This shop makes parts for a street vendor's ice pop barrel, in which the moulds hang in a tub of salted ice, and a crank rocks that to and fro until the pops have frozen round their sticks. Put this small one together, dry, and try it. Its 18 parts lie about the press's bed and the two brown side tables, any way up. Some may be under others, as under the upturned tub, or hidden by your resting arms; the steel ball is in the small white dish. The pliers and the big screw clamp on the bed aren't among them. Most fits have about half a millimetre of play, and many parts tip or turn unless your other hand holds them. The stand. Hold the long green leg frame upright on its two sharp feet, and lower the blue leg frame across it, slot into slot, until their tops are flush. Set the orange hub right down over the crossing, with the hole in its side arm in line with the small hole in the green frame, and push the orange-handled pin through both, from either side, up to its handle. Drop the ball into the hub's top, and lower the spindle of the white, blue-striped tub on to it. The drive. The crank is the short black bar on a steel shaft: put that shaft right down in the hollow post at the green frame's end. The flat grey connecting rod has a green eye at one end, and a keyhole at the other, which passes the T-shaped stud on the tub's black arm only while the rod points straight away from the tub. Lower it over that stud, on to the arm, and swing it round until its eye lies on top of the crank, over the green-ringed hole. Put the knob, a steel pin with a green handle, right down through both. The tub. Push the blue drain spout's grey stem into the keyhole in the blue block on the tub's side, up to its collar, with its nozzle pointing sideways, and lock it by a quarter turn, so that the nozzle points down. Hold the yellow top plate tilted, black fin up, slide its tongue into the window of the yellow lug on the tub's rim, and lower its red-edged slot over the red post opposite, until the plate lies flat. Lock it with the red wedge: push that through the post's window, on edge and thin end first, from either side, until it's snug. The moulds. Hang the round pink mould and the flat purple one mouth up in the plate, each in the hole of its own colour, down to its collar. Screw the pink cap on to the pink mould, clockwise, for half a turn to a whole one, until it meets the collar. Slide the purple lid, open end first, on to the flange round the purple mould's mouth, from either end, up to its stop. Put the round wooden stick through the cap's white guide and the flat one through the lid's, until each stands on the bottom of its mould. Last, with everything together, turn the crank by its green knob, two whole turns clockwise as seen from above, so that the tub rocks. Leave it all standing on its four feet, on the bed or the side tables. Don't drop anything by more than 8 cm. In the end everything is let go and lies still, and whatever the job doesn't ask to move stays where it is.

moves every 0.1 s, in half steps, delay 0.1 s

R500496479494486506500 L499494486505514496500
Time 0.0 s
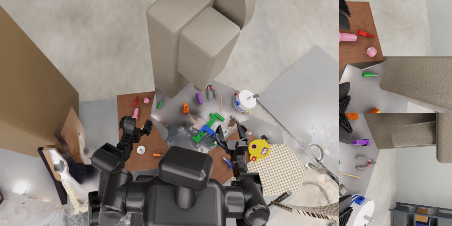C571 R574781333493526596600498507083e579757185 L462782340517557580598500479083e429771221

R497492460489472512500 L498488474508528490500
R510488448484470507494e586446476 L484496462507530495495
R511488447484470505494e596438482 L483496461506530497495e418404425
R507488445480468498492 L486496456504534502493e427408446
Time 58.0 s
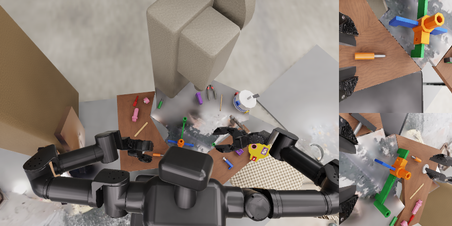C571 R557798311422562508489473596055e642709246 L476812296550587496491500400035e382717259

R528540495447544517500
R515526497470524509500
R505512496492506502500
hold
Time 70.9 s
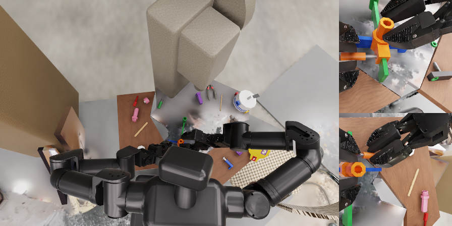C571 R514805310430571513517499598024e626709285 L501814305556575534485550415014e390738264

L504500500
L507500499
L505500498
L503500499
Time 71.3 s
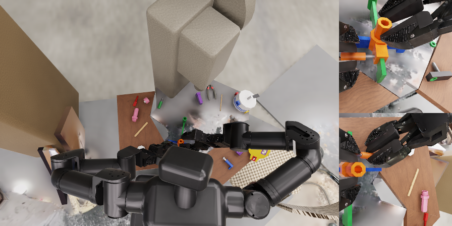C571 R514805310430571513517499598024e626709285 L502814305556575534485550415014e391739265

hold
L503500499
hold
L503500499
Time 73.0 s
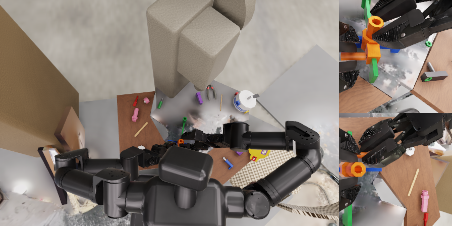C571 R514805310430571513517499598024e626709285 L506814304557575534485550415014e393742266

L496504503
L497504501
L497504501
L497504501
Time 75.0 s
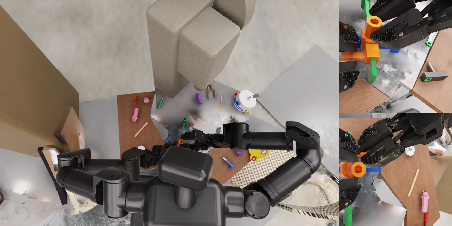C571 R514805310430571513517499598024e626709285 L507814304556575535485550415014e394744266

L498500495
L505502498
L509504500
L508506502
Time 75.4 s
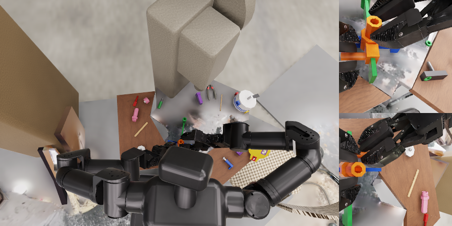C571 R514805310430571512517500599024e626709285 L506814303556575534485550415014e394744266

L505502498
L500500496
L497498494
L498498495
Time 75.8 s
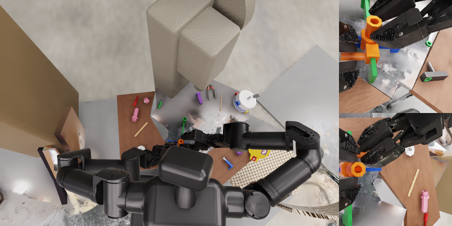C571 R514805310430571513517499599024e626709284 L507814304556575535485550415014e394744266

L505500496
L508504498
L500500500
L500500500
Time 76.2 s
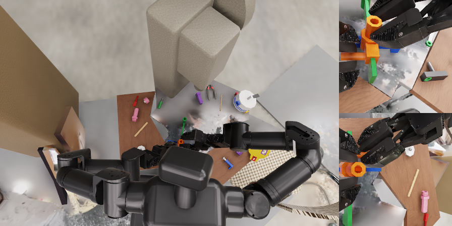C571 R514805310430571513517500598024e626709285 L507814304556575535485550415014e394744266

hold
hold
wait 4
R499500502500500500517
R499500502500500500517
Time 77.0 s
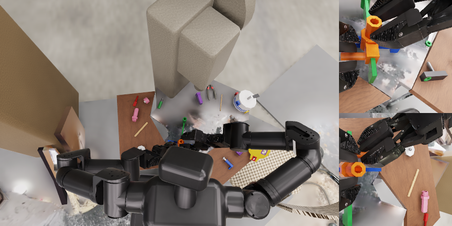C571 R514805310430571513517500598024e626709285 L507814303556575534485550415014e394744266

R500500500500500500515
R497498496499500502507
R497498496
hold
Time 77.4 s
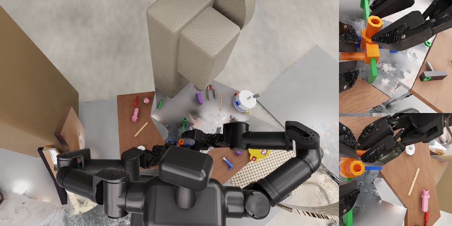C571 R514805311431571513518499598039e626709285 L507814303556575534485550415014e394744266

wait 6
L500500500502500501517
L500500500502500501517
L498500499500500500515
L497502501499498502507
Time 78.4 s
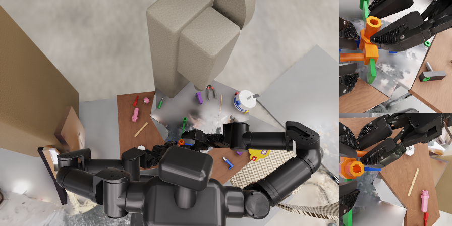C571 R514805310430570513518500598039e626709284 L507814303557575534485550415025e394744266

hold
hold
hold
hold
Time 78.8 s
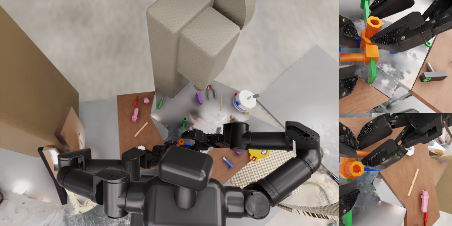C571 R514805310430570513518500598039e627709283 L507814304556575535485550415029e394743266

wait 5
R525476496 L480474487
R548452492 L461450476
R582462497 L430462482495516518500
R602480497503498504500 L412482495492530535500
R617500498500500504506 L397492517494536545495
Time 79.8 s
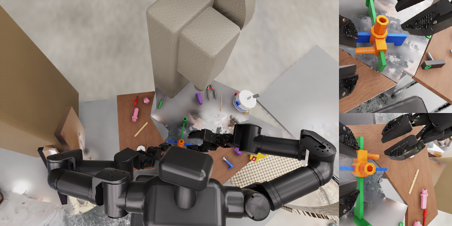C571 R526798309429570512516499599039e635706270 L497808299552581527474545414029e388734264

R620508502500502504506 L397500517492538548495
R621512507501502507509 L393504524493540551494
R621514507501502510507 L395506520493540551500
R600524514501500514511 L394506522493540551500
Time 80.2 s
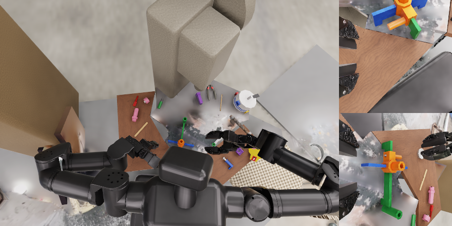C571 R549799308425566511514500599046e642708247 L476809299525597508438522425024e385724266

R575534516502498522508 L396506518491540550500
R544528508500498512506 L440502517496522528500
R525522500 L484500512501506507500
R503504499
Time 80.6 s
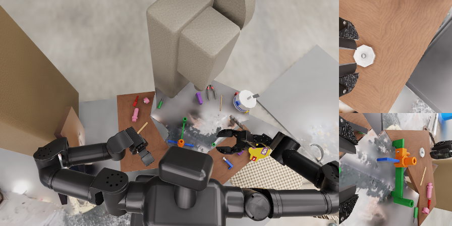C571 R561803310419557511513500599054e642710246 L460810302500600501420500440023e385722268

hold
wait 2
L500518500500500500494
L500530500500500500494
L499534497498500499495
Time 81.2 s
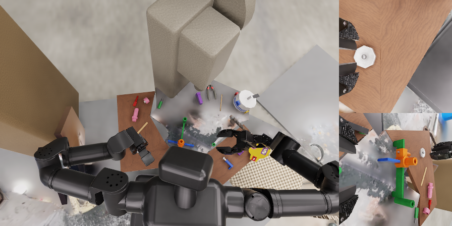C571 R561803310419558510513500599055e642710246 L460812302499600501420500440021e386723269

L499528497
L499518497
L501514498
L500514500
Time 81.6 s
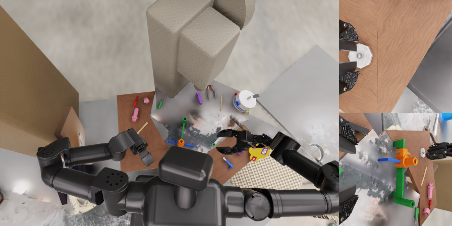C571 R561803310419558510513500599055e642710246 L459816302500600500420500440018e386724269

L501510498
L501510498
L503512499
L501514498
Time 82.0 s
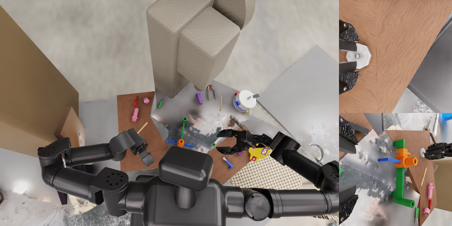C571 R561803310419558510513500599055e642710246 L459818302500600500420500440018e387725269

L501514498
L500508500
hold
hold
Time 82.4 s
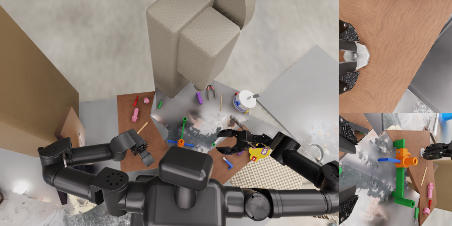C571 R561803310419558510513500599055e642710246 L459820302500600500420500440018e387726270

hold
L501502498
L501504498
L500504500
L500504500
L500504500
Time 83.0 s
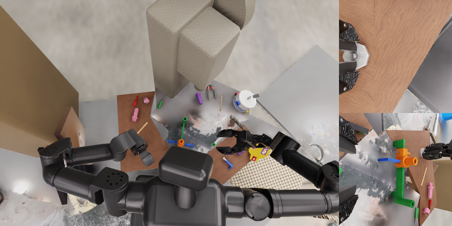C571 R561803310419558510513500599055e642710246 L459821302500600500420500440018e387726270

L501506498
L500500500
hold
L500498500
L498496499
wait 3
L502498501500500500483
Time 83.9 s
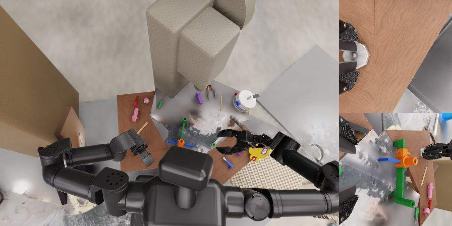C571 R561803310419558510513500599055e642710246 L459821302500600500420500440017e387726270

L502498501500500500483
L500498500500500500489
L500498500500500500492
L499500502500500500492
